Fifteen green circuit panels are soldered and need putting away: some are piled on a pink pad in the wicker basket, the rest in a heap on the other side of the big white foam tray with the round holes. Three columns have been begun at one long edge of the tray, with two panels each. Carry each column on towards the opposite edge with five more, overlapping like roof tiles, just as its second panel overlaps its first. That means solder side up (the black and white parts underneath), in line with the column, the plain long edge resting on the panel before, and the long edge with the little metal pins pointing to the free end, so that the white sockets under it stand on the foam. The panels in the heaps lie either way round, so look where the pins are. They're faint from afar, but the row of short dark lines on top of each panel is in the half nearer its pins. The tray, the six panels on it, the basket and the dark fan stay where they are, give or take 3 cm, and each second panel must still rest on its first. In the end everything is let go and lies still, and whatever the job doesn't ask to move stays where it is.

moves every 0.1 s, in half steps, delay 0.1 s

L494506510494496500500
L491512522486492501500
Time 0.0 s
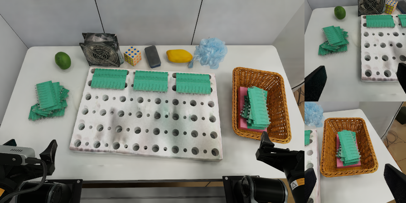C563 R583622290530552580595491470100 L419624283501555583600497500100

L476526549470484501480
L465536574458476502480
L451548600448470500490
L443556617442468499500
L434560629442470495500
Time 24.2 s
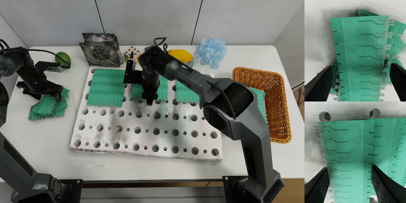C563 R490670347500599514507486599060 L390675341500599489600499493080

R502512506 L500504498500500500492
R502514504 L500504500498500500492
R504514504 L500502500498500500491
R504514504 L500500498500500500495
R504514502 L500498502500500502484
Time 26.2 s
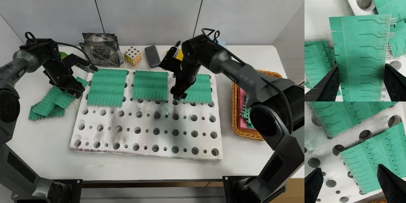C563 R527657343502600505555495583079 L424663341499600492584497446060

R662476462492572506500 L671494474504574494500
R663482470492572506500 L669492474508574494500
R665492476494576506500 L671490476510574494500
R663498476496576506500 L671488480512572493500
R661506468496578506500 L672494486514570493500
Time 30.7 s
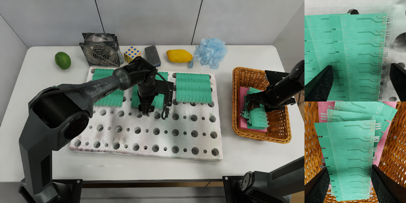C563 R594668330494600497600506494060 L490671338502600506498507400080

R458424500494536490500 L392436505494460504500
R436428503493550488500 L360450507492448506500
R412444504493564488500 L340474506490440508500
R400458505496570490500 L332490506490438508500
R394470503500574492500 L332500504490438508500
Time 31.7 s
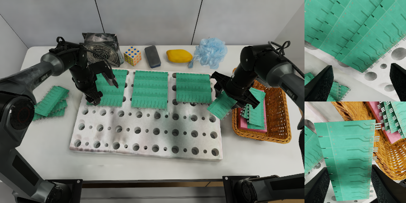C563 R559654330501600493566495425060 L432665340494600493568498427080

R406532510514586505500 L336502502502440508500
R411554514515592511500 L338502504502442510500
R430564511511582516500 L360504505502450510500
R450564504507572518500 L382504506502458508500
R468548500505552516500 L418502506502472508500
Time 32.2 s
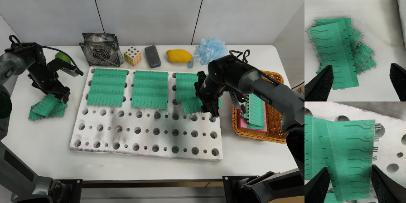C563 R541662330495600503514503401060 L400666339494599490592502461080

R480536499503538512500 L444500505502482506500
R490520498500522508500 L470498503502490504500
R496512498500510504500 L484498505
R500506496 L490496506
R500504496 L494496506
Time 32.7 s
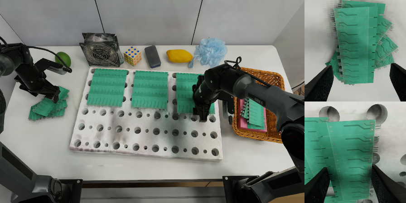C563 R538667329489599506494506400060 L392667338494599489596503471080

R502504496 L494496506
R502504496 L494496506
R502502498 L494498504
L496498502
hold
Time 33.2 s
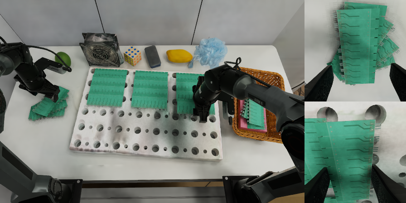C563 R538668329489599506494505400060 L391667339493599490596504472080

hold
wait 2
R500504510 L500522504496502500500
R501506518498502500500 L500544508490502502500
R501512526 L500552506492502500500
R502512534500504502500 L502548502494502500500
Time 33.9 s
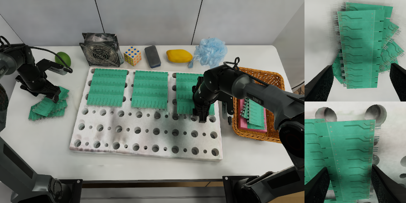C563 R538669329490599505493504400060 L390671340492599487596504471080

R501512530 L504532502
R501510526 L504524498
R499506518 L504514496
R501504514 L506508496
R501502512 L506504494
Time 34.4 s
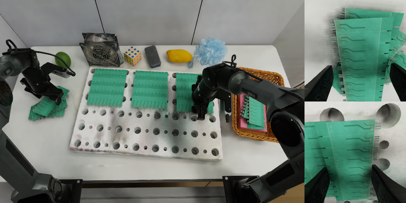C563 R538672332489599504491503400060 L390676341492599486596504471080

R500502510 L504504494
R500500508 L506504494498500500492
R502500508 L506504496498502500492
R502502506 L504502496498502500492
R502502506 L504502496498502500495
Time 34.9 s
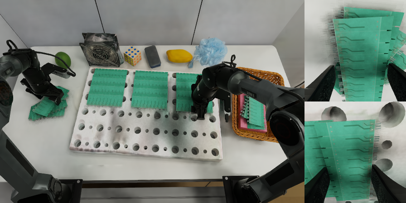C563 R538672333489599505491504400060 L390676340492599486596504471072

R502500506 L502502498500500500484
R502500504 L502500500500500500486
R502500504 L500500502500500500493
hold
R500500502500500500521
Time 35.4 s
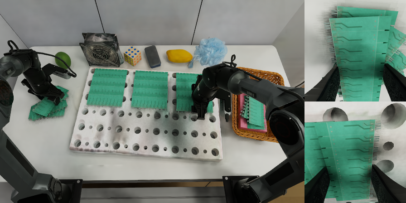C563 R538673333489599505491504400060 L391677340492599485595504471060

R498500502500500500521
R500484502500498500512 L502488500500498500506
R502470502 L504476500
R524442497500482498500 L520456495504480500500
R546420490498468496500 L536438490508464500500
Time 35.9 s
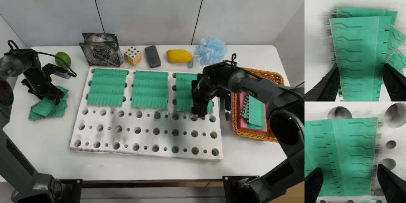C563 R539671334489599506493505400079 L391676340492599485596504472060

R575412486498446494500 L567432483512436499500
R595414483498432494500 L593438474514414497500
R605434485500424496500 L610458465514400495500
R606450487504422498500 L614472463512394493500
R604472491506420498500 L614482463512392493500
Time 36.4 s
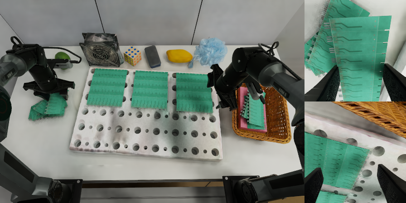C563 R558655335490599501536505407079 L408665335496599490596506527060

R602486493508420498500 L612488465512392495500
R600498493512420497500 L611488469514394495500
R600504491512420499500 L609488471516394493500
R597510485514420497500 L607490471516398491500
R597516479514420497500 L605492473518400491500
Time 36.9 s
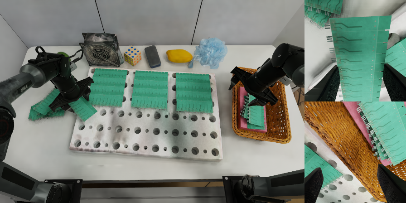C563 R578654336489599503575510435079 L429664328501600497560502580060

R587524476512428497500 L591502476518410491500
R577526478514434495500 L579508480518418491500
R553526481510452498500 L555512487514440493500
R533526486508468498500 L538510492512458495500
R514518491504484500500 L516504499508478498500
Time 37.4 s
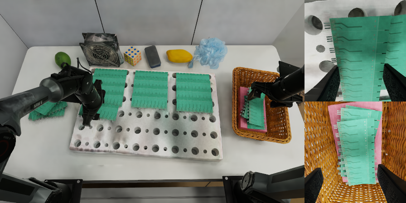C563 R593658333489599507596513475079 L446666324503600508509491599060

R504512494500494500500 L506498500506490498500
R498506496 L500494500
R498506496 L498494500
R498504496 L500494500
R496504496 L500494500
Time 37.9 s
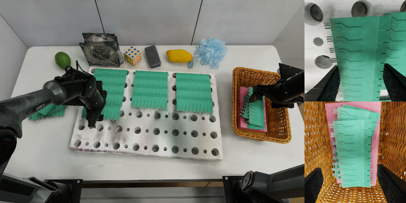C563 R595659332489599508597513479079 L448667324503599511502489599060

R498504496 L500496500
R498502498
hold
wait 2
R500524500498498502500 L498504510
R502546502494496504500 L499508520502500500500
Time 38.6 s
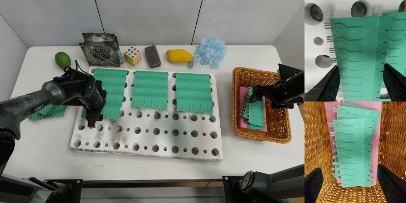C563 R594660332488599507597513479079 L448666324503599512502488599060

R502552502494496504500 L497514528
R500546502 L500520532504498500500
R498532504 L497522528
R498522504 L497522522
R498510504 L497518516
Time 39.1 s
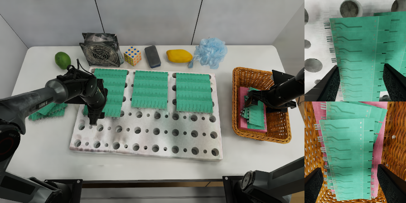C563 R595669332487599504597514480079 L448669328504599514502486599060

R496502504 L496514510
R496500502 L496510508
L496510506
R498500502500498500493 L496510504
R498500502500498500493 L496510504
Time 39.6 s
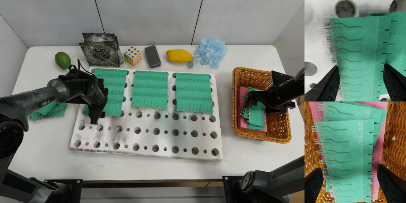C563 R595670332487599504597514480078 L448670329504599515502485599060

R498498502500498500492 L496510502
R500498500500500500495 L496510502
R500498500500500500484 L496508502
R500498502500500500486 L498504502
R500498502500500500493
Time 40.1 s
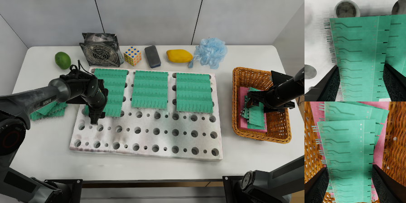C563 R594670332487599504597514480061 L448672329503599514502486599060

hold
L500500502500500500521
L500500502500500500521
R502488500502500500506 L500484502500502500512
R502476500 L498470500500504500500
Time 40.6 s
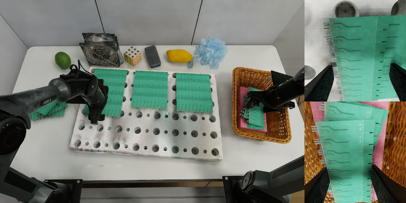C563 R594670332487599504597514480060 L448671329503599514501486599079

R488450499502490498500 L476452501496528502500
R472426499504480496500 L456440502492550504500
R436418497504462492500 L434448507490574504500
R406420494504448490500 L424464510488586505500
R373442490499434488500 L416484510486594505500
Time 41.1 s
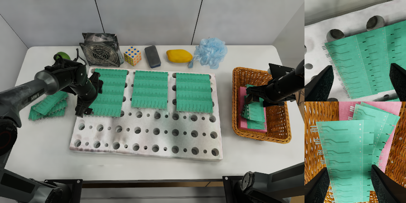C563 R585658333488599504599512498060 L437663333504599509536490593079

R355462489497428486500 L412496512486598503500
R347482483497424484500 L410508510486600501500
R347492479499424484500 L408514510486602499500
R349498477501424484500 L408514510488604497500
R349502477503426486500 L406514510488606497500
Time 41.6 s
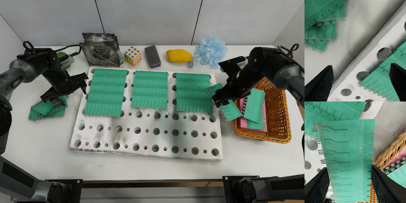C563 R551654330496600499586503551060 L416664337504600498587497549079

R349510479503428488500 L404514513488608495500
R351516481505430488500 L405514515488610495500
R349524487508432490500 L413512514490600496500
R349528491512432491500 L422510510492590496500
R352534495514436493500 L444506505492566496500
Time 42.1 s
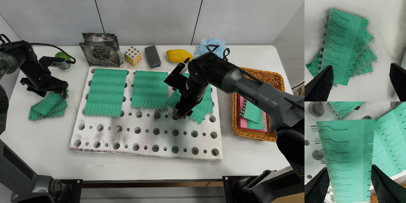C563 R520658325503600501553497585060 L398667341503599490599496487079

R352538497516436495500 L464504500494548496500
R374536500516446497500 L484500497496526498500
R396532501514454497500 L496500494496512498500
R428522501512468499500 L502498494
R452514504510476500500 L504498494
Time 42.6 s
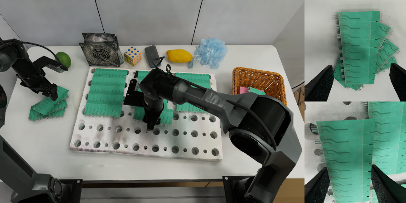C563 R493666321504599510515490598060 L391668342501599488592495462079

R474506507506488500500 L504498494
R488500509504494500500 L504498494
R496496510 L504500496
R500496508
R500496506
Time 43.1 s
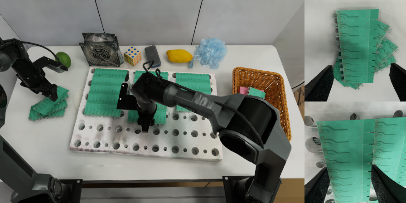C563 R488668322503599512509488599060 L391668341501599486592494462079

R500498506
R500498506
R500498504
hold
hold
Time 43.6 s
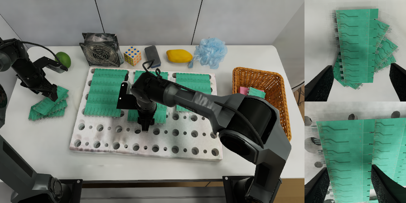C563 R488667322504599513508487599060 L391668341501599486592494461079

hold
R505504514 L500522506496502500500
R507508526502502500500 L500546510494504500500
R508514534 L500554508494504500500
R510518538504502500500 L502552506
R508518532 L502534506
R505516524 L502524504
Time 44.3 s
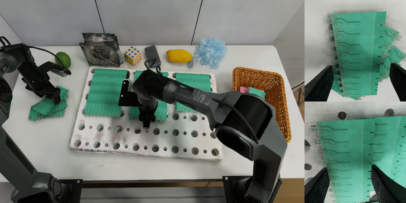C563 R489670326505599514508486599060 L391676342502598482592491461079

R501512514 L504514502
R500508508 L504510502
R500506506 L504506502
R500506506 L504504500
R502506504 L504504502500502500493
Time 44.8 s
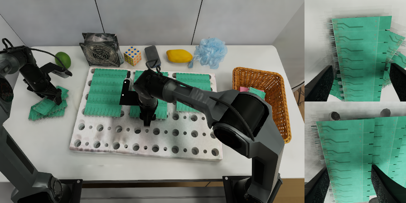C563 R489672328504599515508485599060 L391678342502598483592492461079

R504506504 L504504502500502500493
R504506504 L502502500500502500492
R504506504 L500500500500500500495
R504506502 L500500500500500500484
R504504500 L500500500500500500485
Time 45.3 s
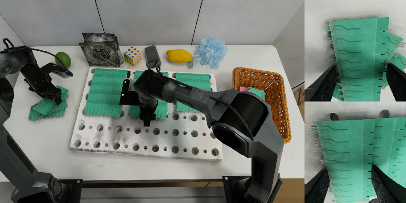C563 R489672329504599515508485599060 L391678342501598482591492460063

R504504500 L500502500500500500492
R504504498
R502502500500500500521
R502502500500500500521
R502486498500502500513 L500490498500498500506
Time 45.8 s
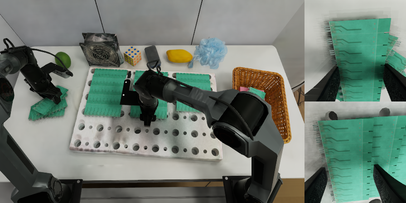C563 R489673329504599515508485599073 L391678342501598483591492460060

R504472496 L502480498
R526450495496514502500 L516460493502482502500
R548428494494526504500 L529440487502468502500
R590424496492548508500 L557432477504440504500
R620434496488564511500 L578436466506420506500
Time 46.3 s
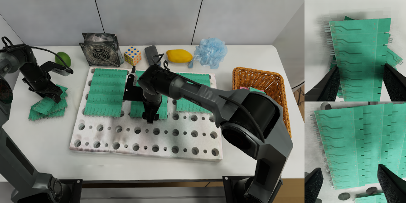C563 R494665330503599515515485598080 L393674341501599483595494469060

R642452499488576511500 L596452457506404506500
R650464501488582511500 L604464455506396506500
R652468497491584512500 L602474455508396506500
R650466495493582514500 L598480457510396508500
R646462495495580514500 L596484455510398506500
